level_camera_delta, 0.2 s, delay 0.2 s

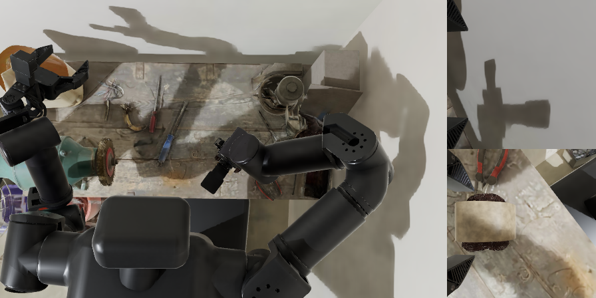R 40 1234 85, 1 100 3, -80 -1 60, 82. L -411 1065 359, 33 55 76, 92 0 -40, 103. Camera 1352, 1 100 9, 100 -1 0

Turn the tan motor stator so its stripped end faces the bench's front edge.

R501523497499500499487
